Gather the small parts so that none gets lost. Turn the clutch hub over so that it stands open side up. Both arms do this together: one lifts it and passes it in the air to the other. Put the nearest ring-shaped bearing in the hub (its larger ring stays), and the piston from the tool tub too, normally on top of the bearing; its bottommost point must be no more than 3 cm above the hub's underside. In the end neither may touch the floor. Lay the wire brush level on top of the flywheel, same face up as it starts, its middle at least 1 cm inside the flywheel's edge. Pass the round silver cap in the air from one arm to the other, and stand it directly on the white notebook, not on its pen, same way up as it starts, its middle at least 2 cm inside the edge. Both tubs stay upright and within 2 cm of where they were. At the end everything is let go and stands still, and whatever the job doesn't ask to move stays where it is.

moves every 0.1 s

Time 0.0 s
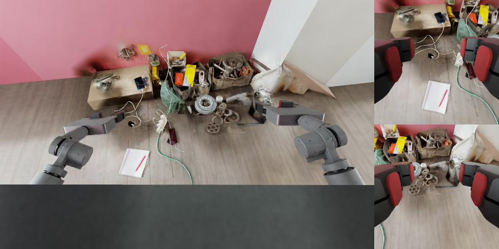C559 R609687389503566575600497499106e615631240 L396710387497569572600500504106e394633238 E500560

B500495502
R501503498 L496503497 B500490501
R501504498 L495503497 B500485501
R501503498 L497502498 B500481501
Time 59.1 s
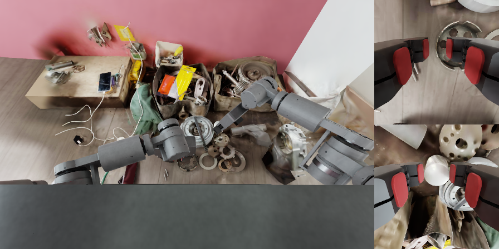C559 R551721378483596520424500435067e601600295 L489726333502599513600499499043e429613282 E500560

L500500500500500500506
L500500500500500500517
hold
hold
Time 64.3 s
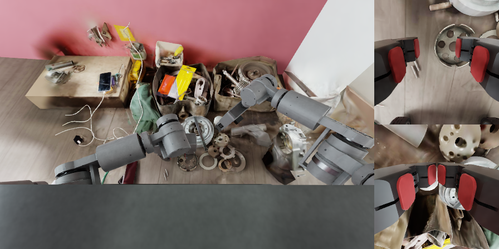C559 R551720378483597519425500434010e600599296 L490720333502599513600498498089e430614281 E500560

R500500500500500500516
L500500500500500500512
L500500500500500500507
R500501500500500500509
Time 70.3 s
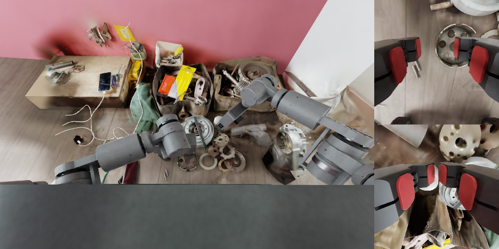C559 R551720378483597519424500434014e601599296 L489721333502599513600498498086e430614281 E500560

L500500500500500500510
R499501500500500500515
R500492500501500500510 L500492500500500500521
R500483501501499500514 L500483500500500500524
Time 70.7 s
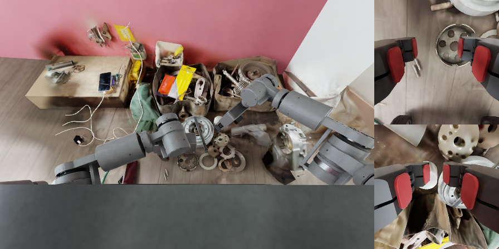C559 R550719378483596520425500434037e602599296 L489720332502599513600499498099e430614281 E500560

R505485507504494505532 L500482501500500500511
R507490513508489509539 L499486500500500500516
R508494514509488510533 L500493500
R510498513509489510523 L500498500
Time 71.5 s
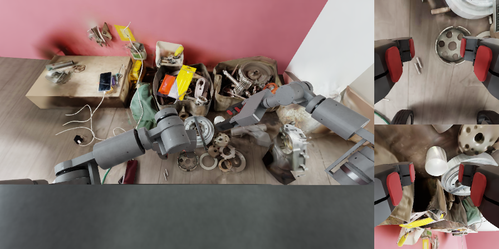C559 R555713385460587529442500419106e622604289 L489713333502599513600498498106e430613282 E500560

hold
hold
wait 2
R500504502500501500494
R500507504500501500494
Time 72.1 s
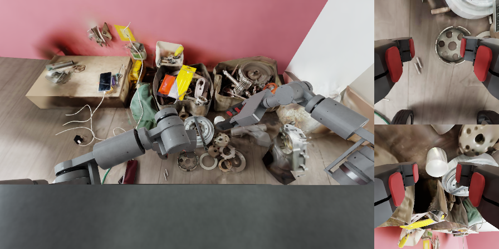C559 R555714385460587529441500419098e621604289 L489713333502599513600498498106e430613282 E500560

R500505502
R498506502501500501493
R498508502501500501495
R499506501500500500509
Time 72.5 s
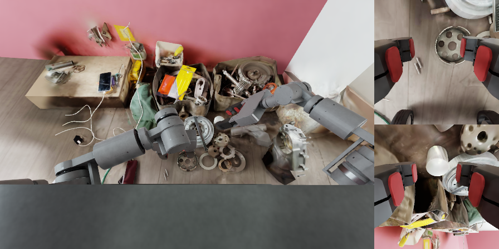C559 R554714386459586530441500419098e621604289 L489713333502599513600498498106e430613282 E500560

R500500500
R500500500500500500505
R504507496
R502500497
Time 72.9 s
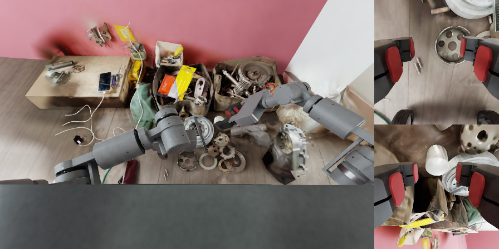C559 R553714386459586530442500419094e620604289 L489713333502599513600498498106e430613282 E500560

R507501495499501499505
R504498497
hold
hold
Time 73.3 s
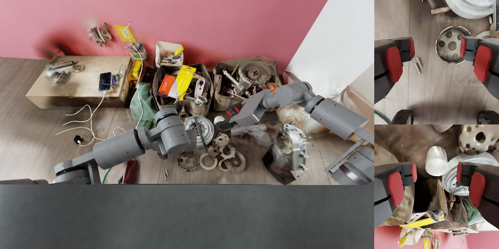C559 R554713386459586530441500419100e622604289 L489713333502599513600498498106e430613282 E500560

hold
hold
hold
hold
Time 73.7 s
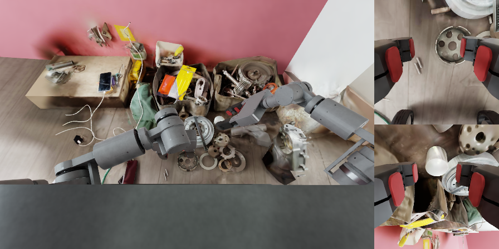C559 R554713386459586530441500419096e622604289 L489713333502599513600498498106e430613282 E500560

hold
hold
hold
hold
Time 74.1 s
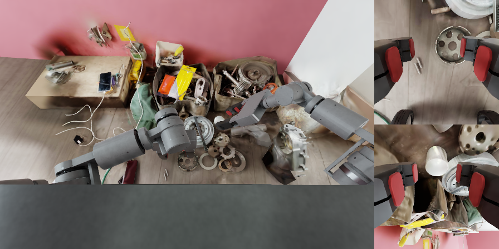C559 R554713386459586530441500419098e622604289 L489713333502599513600498498106e430613282 E500560

hold
hold
hold
R500501500500500500505
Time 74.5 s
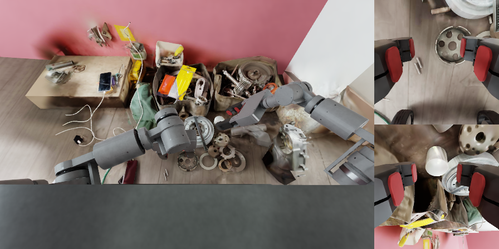C559 R554713386459586530441500419099e622604289 L489713333502599513600498498106e430613282 E500560

hold
hold
R500500500500500500505
hold
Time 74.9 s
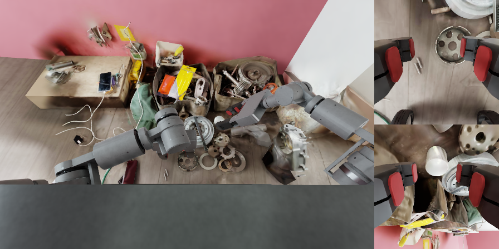C559 R554713386459586530441500419098e622604289 L489713333502599513600498498106e430613282 E500560

hold
R500500500500500500505
hold
hold
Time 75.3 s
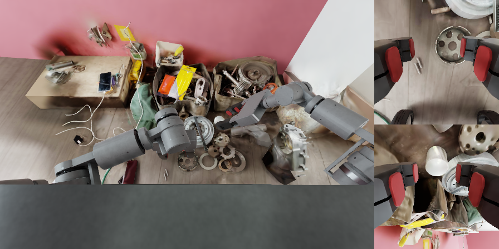C559 R554713386459586530441500419097e622604289 L489713333502599513600498498106e430613282 E500560

hold
hold
hold
hold
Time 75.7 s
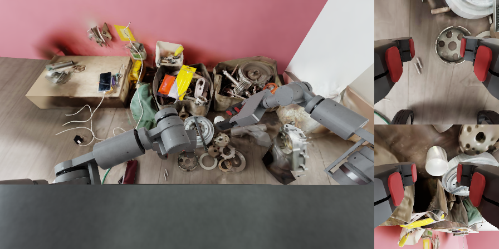C559 R554713386459586530441500419100e622604289 L489713333502599513600498498106e430613282 E500560

hold
hold
R500501500500500500505
hold
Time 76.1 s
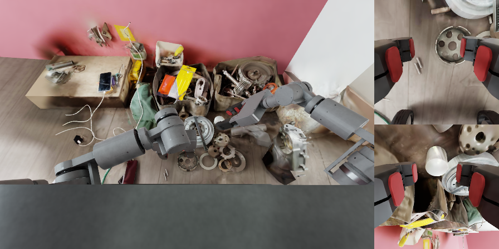C559 R554713386459586530441500419098e622604289 L489713333502599513600498498106e430613282 E500560

hold
R500500500500500500505
hold
hold
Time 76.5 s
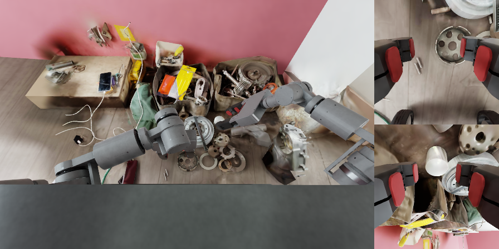C559 R554713386459586530441500419097e622604289 L489713333502599513600498498106e430613282 E500560

R500500500500500500505
hold
hold
R500501500500500500505
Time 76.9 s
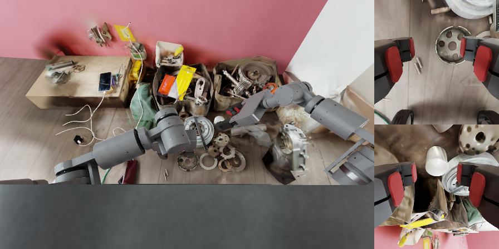C559 R554713386459586530441500419097e622604289 L489713333502599513600498498106e430613282 E500560

hold
hold
hold
hold
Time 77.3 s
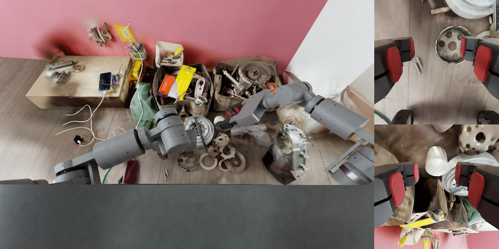C559 R554713386459586530441500419095e622604289 L489713333502599513600498498106e430613282 E500560

R500500500500500500505
hold
hold
R500501500500500500505
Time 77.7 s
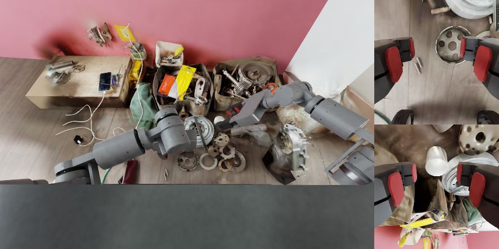C559 R554713386459586530441500419099e622604289 L489713333502599513600498498106e430613282 E500560

hold
hold
hold
hold
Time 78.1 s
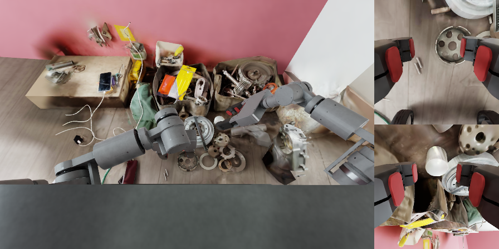C559 R554713386459586530441500419096e622604289 L489713333502599513600498498106e430613282 E500560

hold
hold
hold
hold
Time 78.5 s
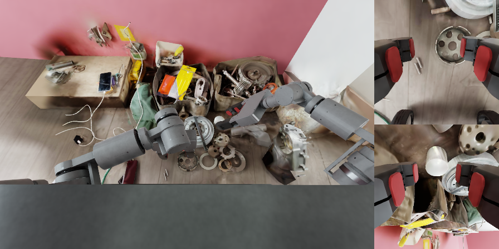C559 R554713386459586530441500419097e622604289 L489713333502599513600498498106e430613282 E500560

hold
hold
hold
hold
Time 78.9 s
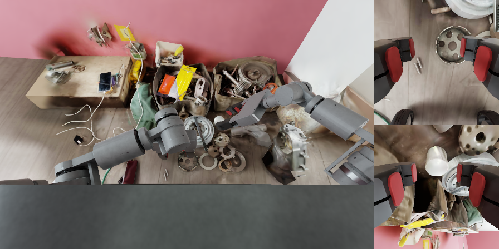C559 R554714386459586530441500419100e622604289 L489713333502599513600498498106e430613282 E500560

hold
hold
hold
hold
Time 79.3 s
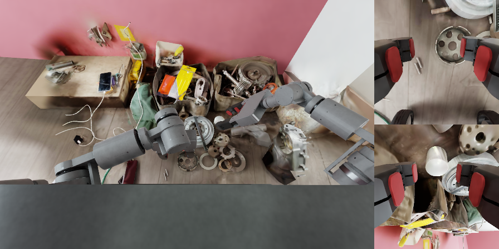C559 R554714386459586530441500419097e622604289 L489713333502599513600498498106e430613282 E500560

hold
hold
hold
hold
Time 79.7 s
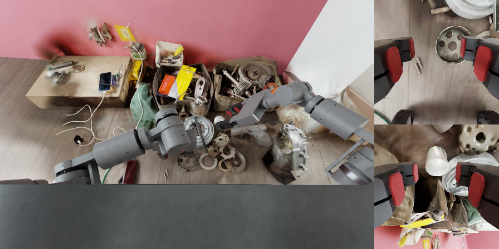C559 R554714386459586530441500419097e622604289 L489713333502599513600498498106e430613282 E500560

R500500500500500500505
hold
hold
R500500500500500500505
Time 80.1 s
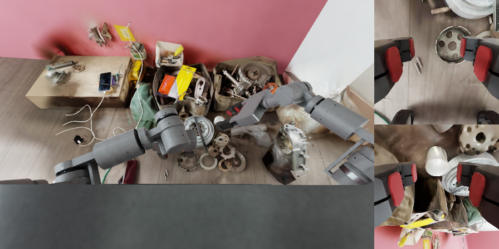C559 R554714386459586530441500419098e622604289 L489713333502599513600498498106e430613282 E500560

hold
hold
R500501500500500500505
hold
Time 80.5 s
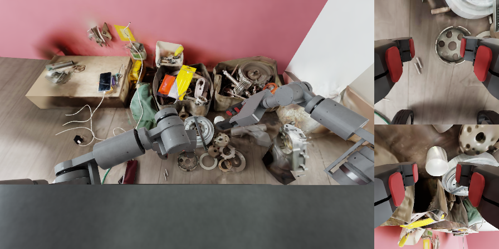C559 R554714386459586530441500419096e622604289 L489713333502599513600498498106e430613282 E500560

hold
hold
hold
hold
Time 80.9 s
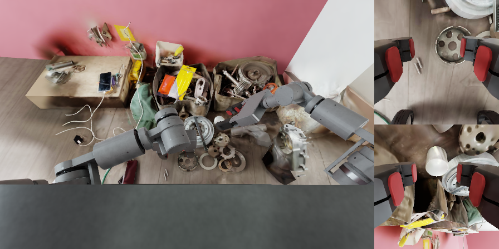C559 R554714386460586530441500419099e622604289 L489713333502599513600498498106e430613282 E500560

hold
hold
hold
hold
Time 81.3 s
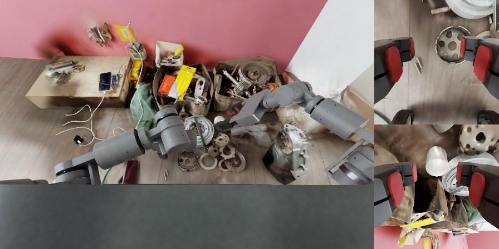C559 R555714386460586530441500419096e622604289 L489713333502599513600498498106e430613282 E500560

hold
hold
hold
R497498498501497497508
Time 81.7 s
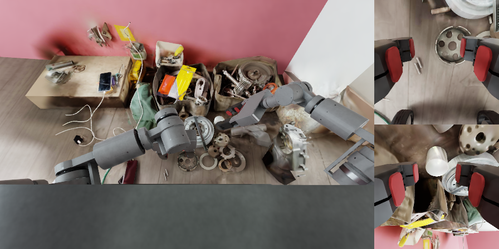C559 R555714385460587530442501419099e621604289 L489713333502599513600498498106e430613282 E500560

R495497495502494493513
R498498499502491488500
R497498503503489485500
R497496506503489485500
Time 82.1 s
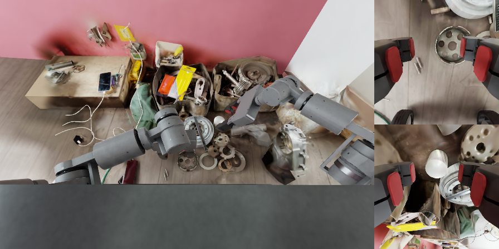C559 R553713385472592528454513412106e616601293 L489713333502599513600498498106e430613282 E500560

R499497505503490487500
R497498503502492490500
R499499503501495493500
R499499502501497497500
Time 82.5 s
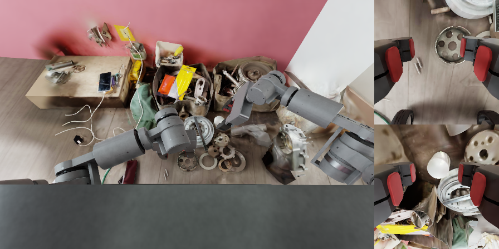C559 R553712386482594528465520408105e608597297 L489713333502599513600498498106e430613282 E500560

hold
hold
hold
hold
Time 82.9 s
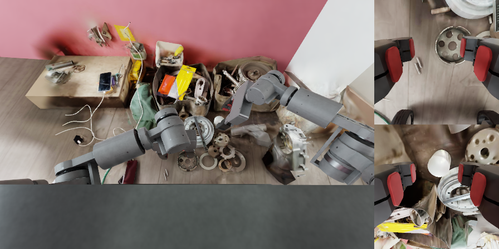C559 R552712387482594528466521408105e608597297 L489713333502599513600498498106e430613282 E500560

hold
hold
hold
hold
hold
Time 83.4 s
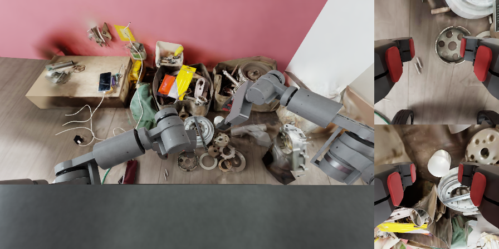C559 R552712387482594528466521408105e608597297 L489713333502599513600498498106e430613282 E500560

hold
hold
hold
hold
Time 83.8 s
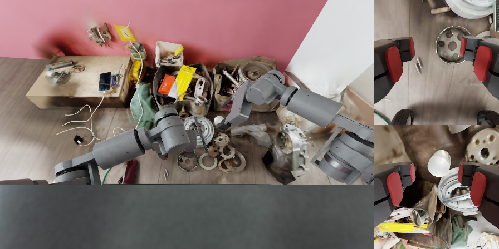C559 R552712387482594528466521408106e608597297 L489713333502599513600498498106e430613282 E500560

hold
hold
hold
hold
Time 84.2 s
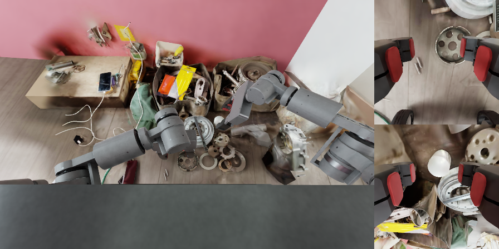C559 R552712387482594528466521408106e608597297 L489713333502599513600498498106e430613282 E500560

hold
hold
hold
hold
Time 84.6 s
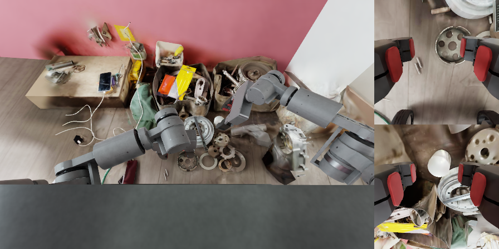C559 R552712387482594528466521408104e608597297 L489713333502599513600498498106e430613282 E500560

hold
hold
hold
hold
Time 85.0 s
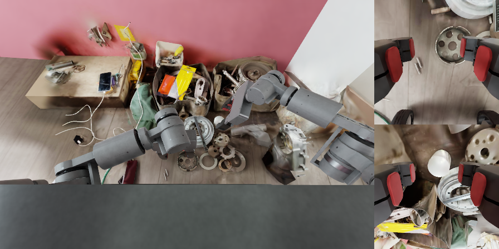C559 R552712387482594528466521408106e608597297 L489713333502599513600498498106e430613282 E500560

hold
hold
hold
hold
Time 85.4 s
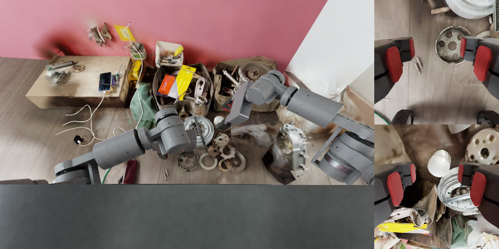C559 R552712387482594528466521408105e608597297 L489713333502599513600498498106e430613282 E500560

hold
hold
hold
hold
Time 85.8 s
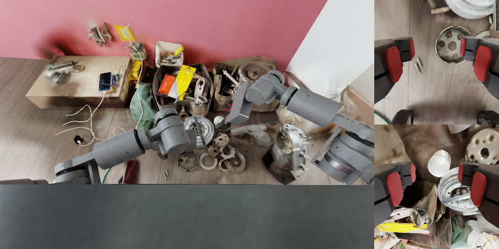C559 R552712387482594528466521408106e608597297 L489713333502599513600498498106e430613282 E500560

hold
hold
hold
hold
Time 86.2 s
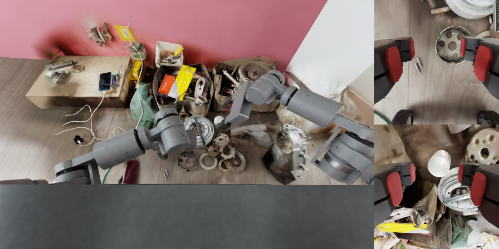C559 R552712387482594528466521408105e608597297 L489713333502599513600498498106e430613282 E500560

hold
hold
hold
hold
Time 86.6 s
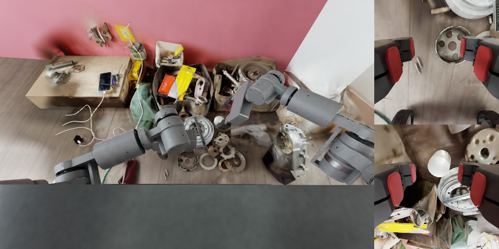C559 R552712387482594528466521408105e608597297 L489713333502599513600498498106e430613282 E500560

hold
hold
hold
hold
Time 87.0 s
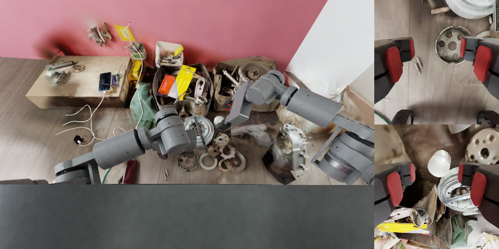C559 R552712387482594528466521408106e608597297 L489713333502599513600498498106e430613282 E500560

hold
hold
hold
hold
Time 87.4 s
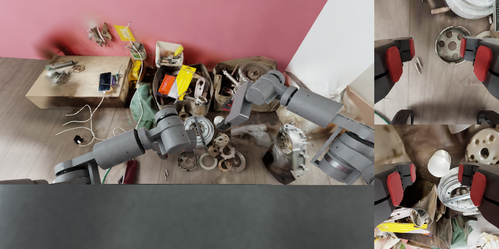C559 R552712387482594528466521408105e608597297 L489713333502599513600498498106e430613282 E500560

hold
hold
hold
hold
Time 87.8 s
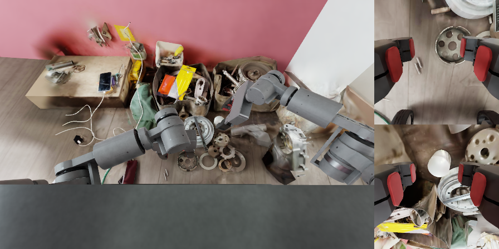C559 R552712387482594528466521408106e608597297 L489713333502599513600498498106e430613282 E500560

hold
hold
hold
hold
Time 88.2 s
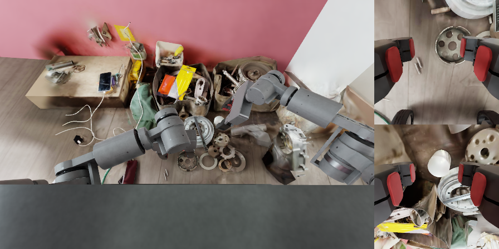C559 R552712387482594528466521408106e608597297 L489713333502599513600498498106e430613282 E500560

R500505501500501500494
R500509501500501500495
R500509501
R500508501500500500495
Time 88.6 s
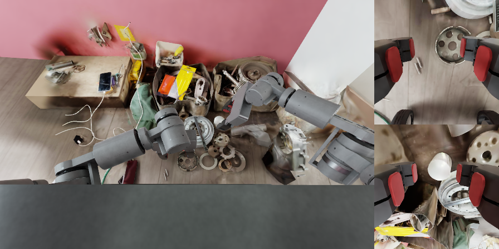C559 R553715387483594528465521409092e606598297 L489713333502599513600498498106e430613282 E500560

R500509501
R500506500500499500510
R499505500500500500494
R499507501
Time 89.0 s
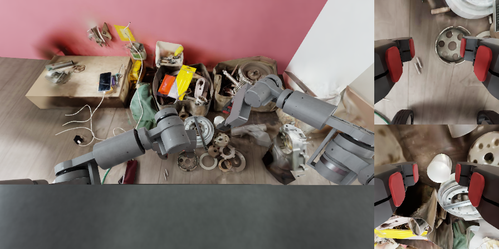C559 R554717388483594528465521409094e605598297 L489713333502599513600498498106e430613282 E500560

R500506501
R500505501500499500494
R500506501
R499504501
